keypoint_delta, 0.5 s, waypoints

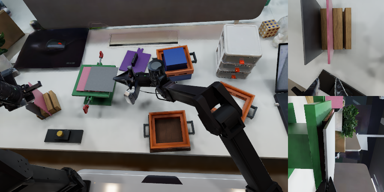R -183 631 439, -99 5 13, -5 -100 1, 3. L -491 564 316, -17 94 29, 86 0 50, 15. Camera 742, -9 87 48, 99 11 0

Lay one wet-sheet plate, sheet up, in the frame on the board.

R503467497500496500500505501 L500500500504500502496500498
